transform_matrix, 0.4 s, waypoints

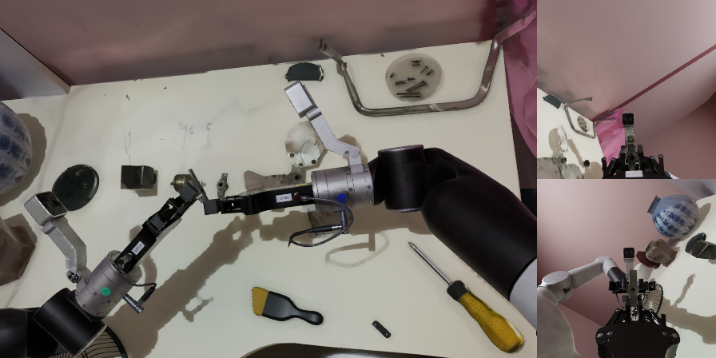R 324 62 196, -23 96 16, 44 24 -87, 11. L 335 97 212, 73 -66 18, -43 -24 87, 20. Camera 156 -195 700, 36 32 -87, 13 -95 -29
right matrix: 0.871 0.435 -0.228 0.324 0.130 0.244 0.961 0.062 0.474 -0.867 0.156 0.196; gripper: 0.011
left matrix: 0.532 -0.431 0.729 0.335 0.709 -0.244 -0.662 0.097 0.463 0.869 0.176 0.212; gripper: 0.020

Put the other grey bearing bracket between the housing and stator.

right matrix: 0.872 0.433 -0.230 0.323 0.128 0.251 0.959 0.062 0.473 -0.866 0.163 0.199; gripper: 0.032
left matrix: 0.532 -0.430 0.729 0.337 0.705 -0.252 -0.663 0.098 0.469 0.867 0.169 0.210; gripper: 0.000
